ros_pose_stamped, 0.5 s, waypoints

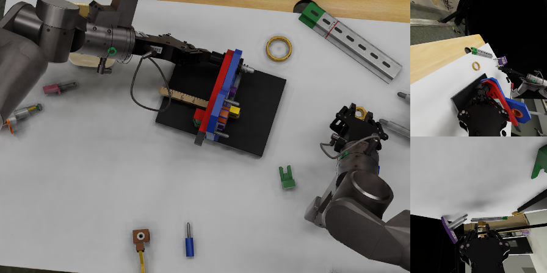R 428 -238 52, 68 -16 -71, 33 94 10, 23. L 495 29 79, 10 -86 -50, -53 -47 71, 0. Camera 149 -7 1087, 20 2 -98, 10 -99 0
right_pose: {position: {x: 0.4276, y: -0.2382, z: 0.0516}, orientation: {x: 0.173, y: 0.909, z: -0.017, w: 0.379}}
right_gripper: {position: 0.0228}
left_pose: {position: {x: 0.4947, y: 0.0289, z: 0.0787}, orientation: {x: 0.840, y: -0.213, z: 0.180, w: 0.466}}
left_gripper: {position: 0.0000}

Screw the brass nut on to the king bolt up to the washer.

right_pose: {position: {x: 0.4326, y: -0.2174, z: 0.0743}, orientation: {x: 0.231, y: 0.876, z: 0.163, w: 0.391}}
right_gripper: {position: 0.0000}
left_pose: {position: {x: 0.4945, y: 0.0290, z: 0.0786}, orientation: {x: 0.839, y: -0.214, z: 0.179, w: 0.466}}
